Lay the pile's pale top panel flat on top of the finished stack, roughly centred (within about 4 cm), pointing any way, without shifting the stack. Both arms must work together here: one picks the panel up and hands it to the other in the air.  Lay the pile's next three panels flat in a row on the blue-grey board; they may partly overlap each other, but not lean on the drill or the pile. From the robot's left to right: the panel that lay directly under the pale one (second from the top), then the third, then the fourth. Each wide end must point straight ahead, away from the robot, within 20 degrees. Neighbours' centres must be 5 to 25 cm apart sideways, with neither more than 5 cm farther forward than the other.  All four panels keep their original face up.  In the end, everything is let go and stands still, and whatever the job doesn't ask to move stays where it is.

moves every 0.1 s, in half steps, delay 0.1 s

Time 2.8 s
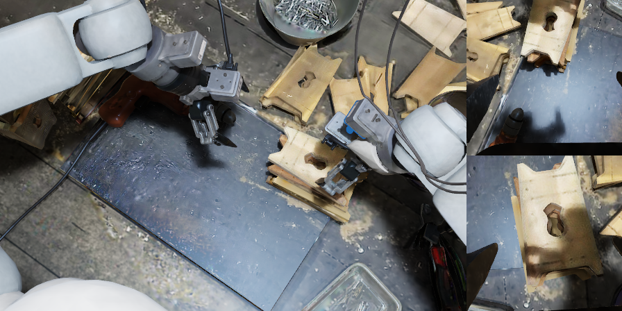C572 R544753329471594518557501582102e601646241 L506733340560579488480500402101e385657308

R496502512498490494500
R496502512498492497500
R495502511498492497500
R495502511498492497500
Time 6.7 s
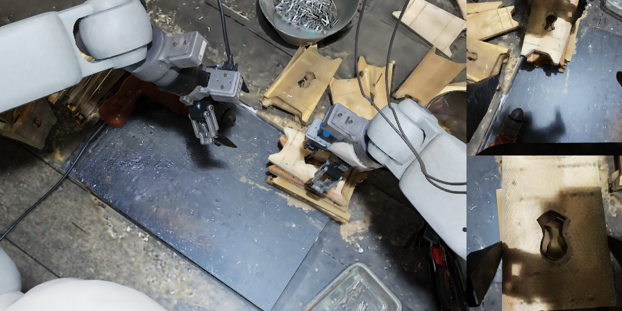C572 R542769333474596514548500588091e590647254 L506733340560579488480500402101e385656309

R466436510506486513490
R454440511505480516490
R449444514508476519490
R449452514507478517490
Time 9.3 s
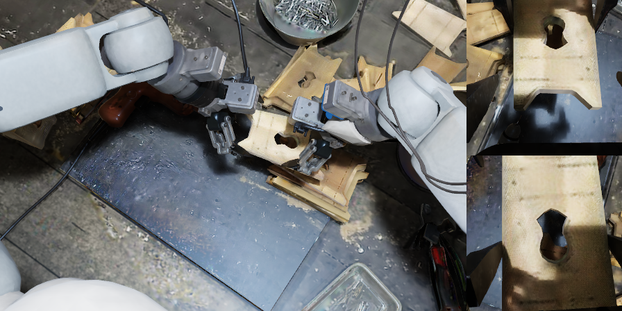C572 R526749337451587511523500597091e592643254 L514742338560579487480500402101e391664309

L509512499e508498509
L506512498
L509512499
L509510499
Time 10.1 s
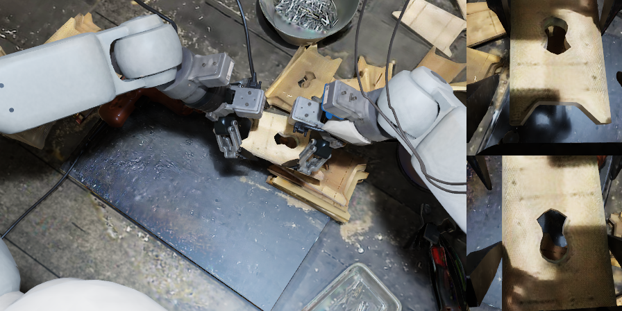C572 R526749337451587511523500597091e592643254 L516745338560579487479500402092e393665310

L500500500500500500470
L500500500500500500480
L500500500500500500480
L500500500500500500480
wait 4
R500500500500500500514
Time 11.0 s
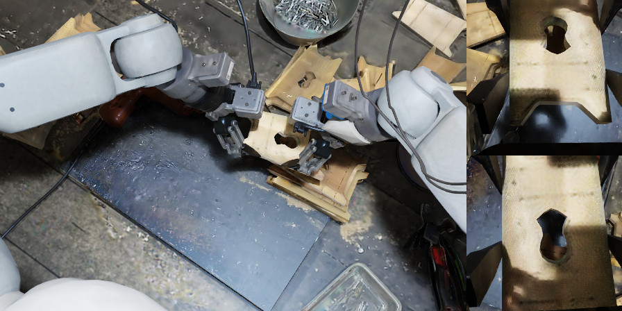C572 R526749337451587511523500597091e592643254 L516745338560579487479500402082e393665310

R500500500500500500511
R500500500500500500509
hold
hold
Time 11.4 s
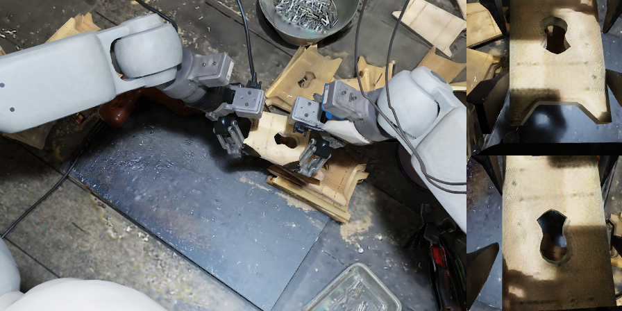C572 R526749337451587511523500597100e592642254 L516745338560579487479500402082e393665310

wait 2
R512484497 L493500504500494500490
R524466493 L486500507500488500490
R544456487 L475500509499482498490
R552458477 L470500513501476497490
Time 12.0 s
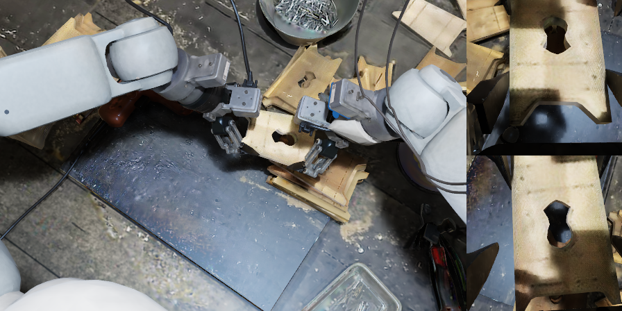C572 R529745335451586511523501597100e595640252 L514745339561579491485500401082e391664308

R545468477500502500500 L473502510500480500490
R545480470e533494456 L473500506499482498490
R550490460501504502500e536500445 L470498513501476497490e467476483
R555496456499506503500 L466502513500476500490e468474485
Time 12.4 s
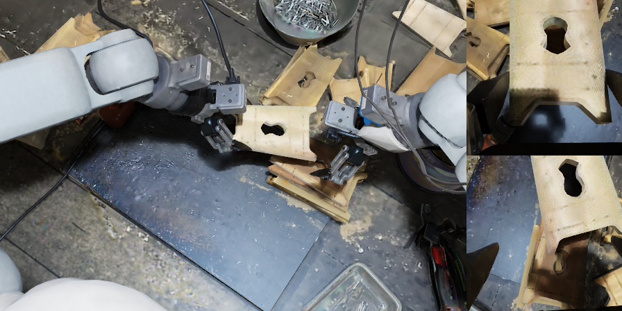C572 R540740329451586512525500597100e602636243 L508746343563578503504500400082e384662303

R552498456 L468500509499476498490
R554498455500502500500 L469500511501474497490
R558498457500504500500 L466502510502476499490
R557500455500504500500 L469500508499476498490
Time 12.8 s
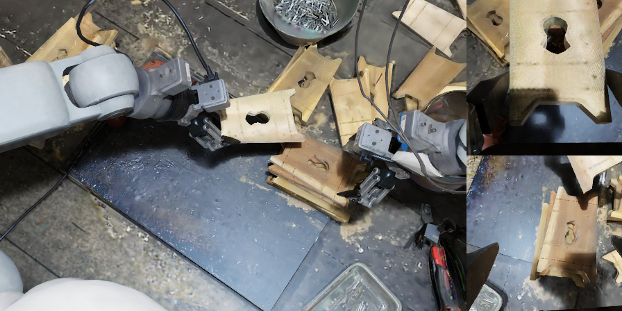C572 R551739320450586513527501596100e609635232 L502746346562577515522501403082e379658299

R557500455500504500500e524500439 L467500512499476498490e479474490
R557500455500504500500e520502439 L467500512501476497490e479472494
R552498456501504502500 L467502512502476499490
R554498455501504502500 L468502507499476498490
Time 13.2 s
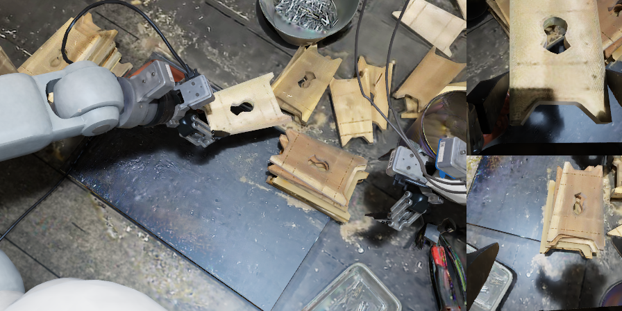C572 R562739311450585515530501595100e613634221 L496747349560576526540500408082e375655295

R554500455 L472498512501476497490
R556502454500504500500 L472500512502476499490
R557500453500506500500 L471500510501476497490e488488489
R558500454 L473498510501476497490e490486492
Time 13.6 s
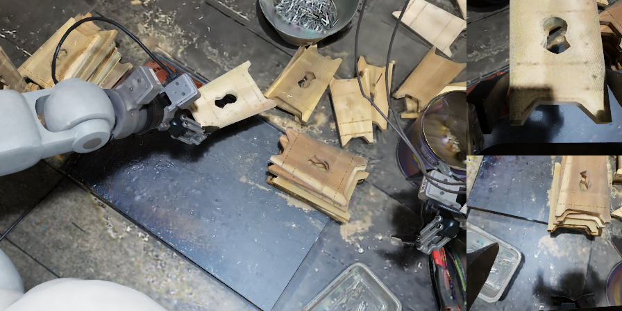C572 R571739303450585517532500595100e615633212 L490747352556575536555500416082e372654291

R533500474 L462500515502472499490
R513500494e499506488 L459500515502466496490
Re499508496 L456502517502462496490
L456502517501462497490
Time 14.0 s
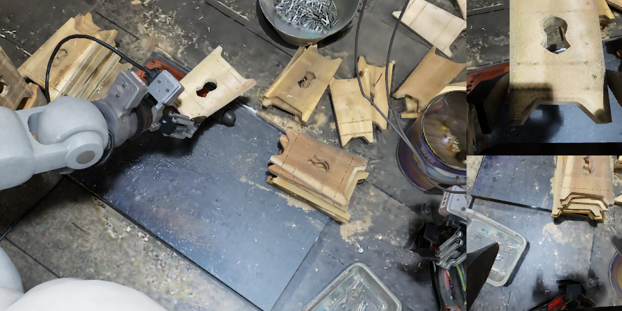C572 R576739299450585517533500594100e616633207 L481747356545573551575500434082e370655286

R505502497 L456498520501462497490
R505502497 L456498520503464498490
L456498520503464498490
L456500520503462498490
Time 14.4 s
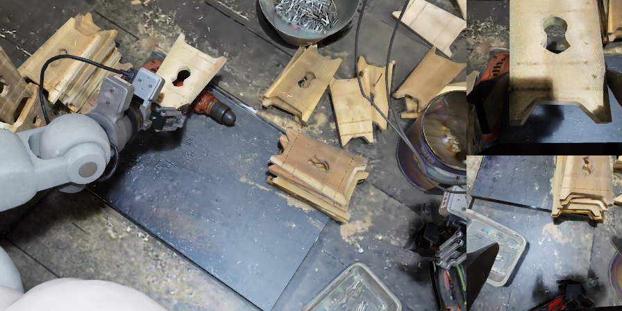C572 R577739298450585517533500594100e616633206 L473747360532572562589501454082e371661279

L457498521503462498490
L457500519502462496490
L456498524503462498490
L455500523503462498490
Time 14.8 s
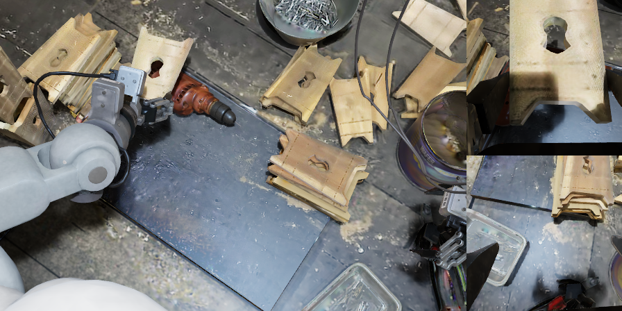C572 R577739298450585517533500594100e616633206 L462748365511570570599500484082e376670270

L456498524503462498490
L456500524504462499490
L454498525504462499490e548552475
L453500524504462499490e551550479
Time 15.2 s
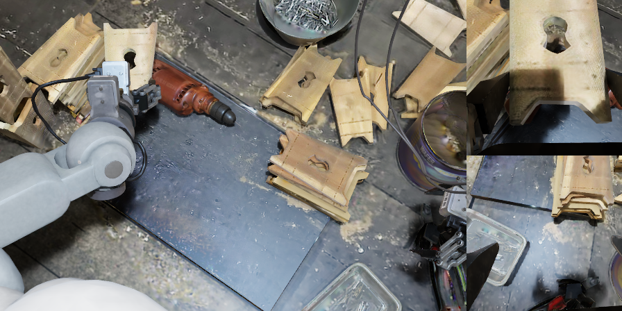C572 R577739298450585517533500594100e616633206 L452748370492568573599500511082e383680266

L453500526503462501490
L454500525503462501490
L454498525504462499490
L453500524504462499490
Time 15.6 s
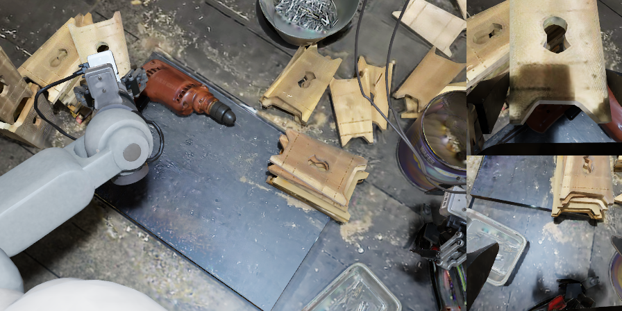C572 R577739298450585517533500594100e616633206 L443748374474567569594500535082e393688263

L452500525504462502490e574544496
L453500526504462502490e583546495
L454504521503460501490
L451502523503460501490
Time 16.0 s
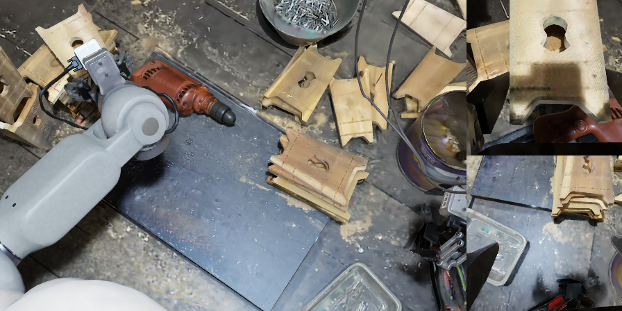C572 R577739298450585517533500594100e616633206 L432749379452564560578500563082e407696263

L472502516501478502490
L488514510501490502490e544516490
L491528504500494500490e546518482
L492534498499494498490
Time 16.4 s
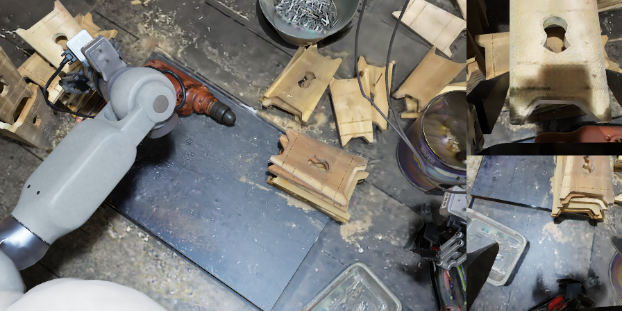C572 R577739298450585517533500594100e616633206 L429750381446563555571499571082e415699265

L488522503500494500490
L495518503
L495514503500496500490
L495514503e521506498
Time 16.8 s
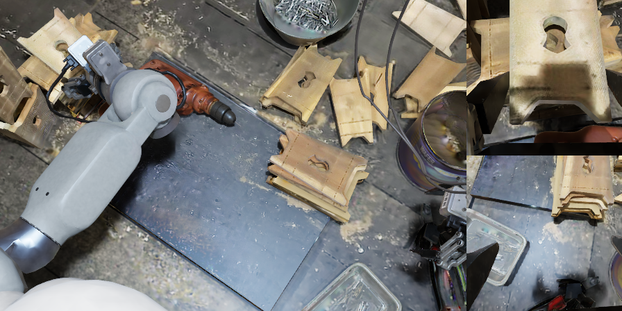C572 R577739298450585517533500594100e616633206 L427756381444564553568500573082e420701264

L495512503501496502490e522506497
L496514501
L495510503
L497504502500498500519
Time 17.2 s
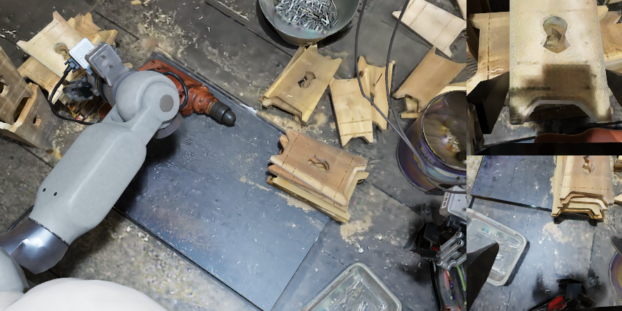C572 R577739298450585517533500594100e616633206 L426758382443563552567500574082e422701264

L498502501500498500519
L500502500499500498516
L500500500500500500505
hold
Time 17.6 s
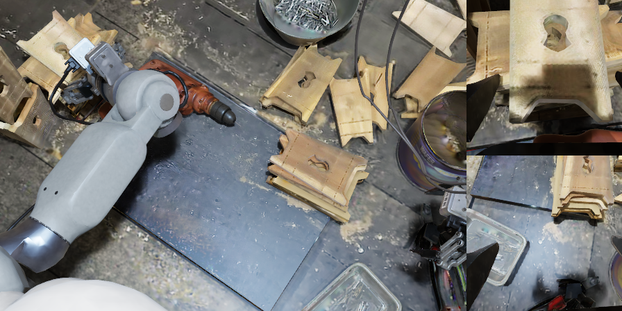C572 R577739298450585517533500594100e616633206 L426758382443563552567500575100e422701264

hold
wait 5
L500478500
L502456499
L521452496498516497500
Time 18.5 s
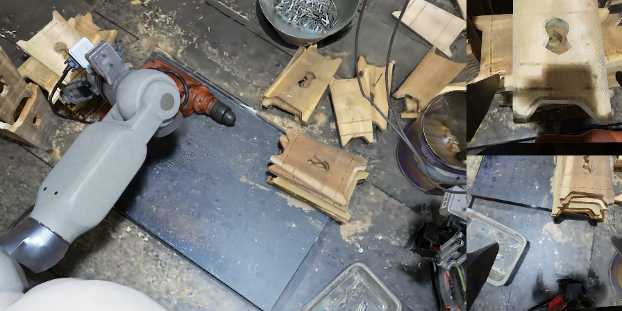C572 R577739298450585517533500594100e616633206 L427754381442563551566500575100e421701263

L537462490497528495500
L547480484498534497500e462490458
L556494480497538495500e462488460
L556502475495538496500
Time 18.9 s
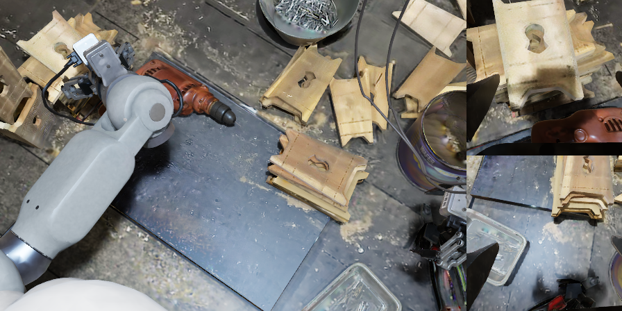C572 R577739298450585517533500594100e616633206 L436750378458567561582499557100e414699258

L552498477494538499500
L555500478493538497500
L555500478493538497500
L552502477494538499500
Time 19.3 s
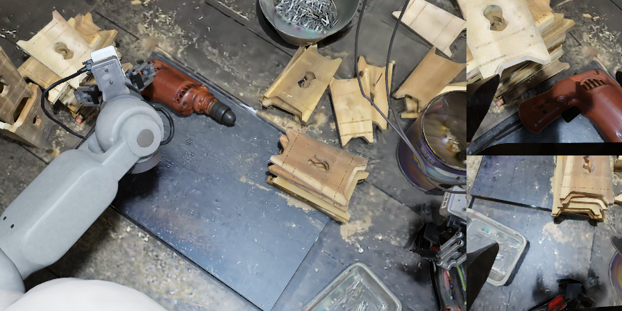C572 R577739298450585517533500594100e616633206 L448750374477570567594500533100e404695255

L554502476494540499500
L554502476493540500500
L554502476493538500500
L554502476493538500500
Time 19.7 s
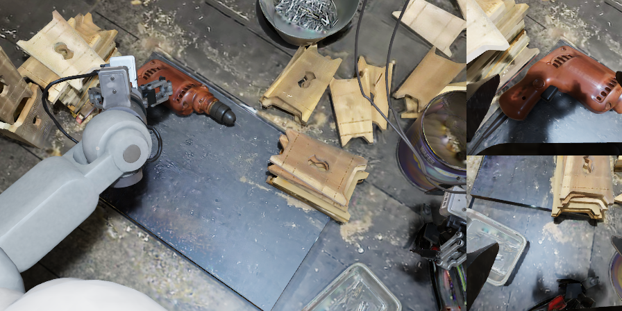C572 R577739298450585517533500594100e616633206 L459751369497573568600500505100e394689257

L554502476493538500500e442456550
L554502476494538502500e442450565
L555502478495538503500
L557504474494538502500
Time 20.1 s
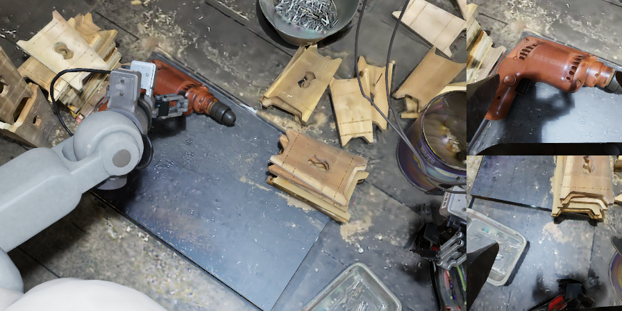C572 R577739298450585517533500594100e616633206 L469752365512576564598500481100e385681266

L557502477494538502500e467452570
L553502479495540503500e470446582
L554500481495540503500
L552504477493538504500
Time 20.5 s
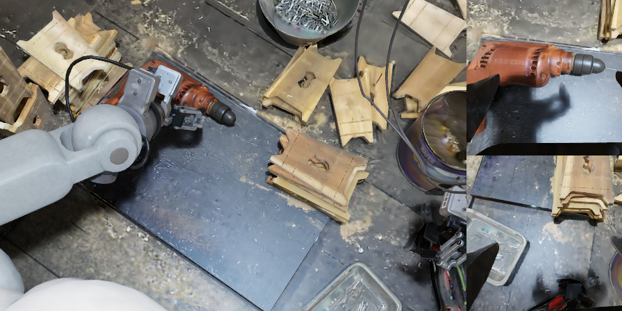C572 R577739298450585517533500594100e616633206 L482752359530579553587500451100e380672280

L553502479495538503500e497458576
L552502480496538505500e502456583
L550504481497538507500
L553504479496538505500
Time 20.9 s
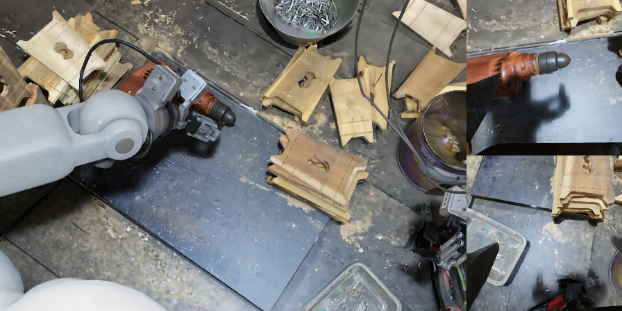C572 R577739298450585517533500594100e616633206 L491753355540581542573500432100e380666292

L552502480496536505500e522476562
L549502484497536507500e528474568
L550504481497538507500
L552504480497538507500
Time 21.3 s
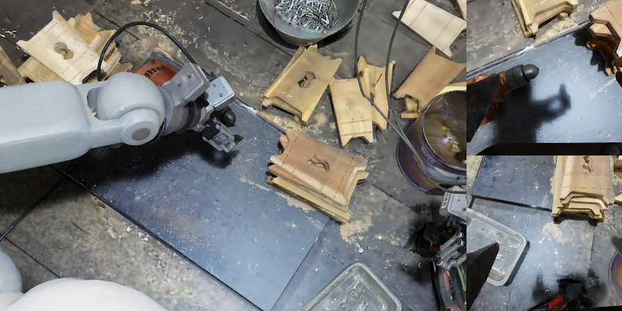C572 R577739298450585517533500594100e616633206 L504754349547584526548500412100e386662305

L553502482497536507500
L553502482497536507500e547478565
L551502483498538508500e551472567
L551502486500538507500
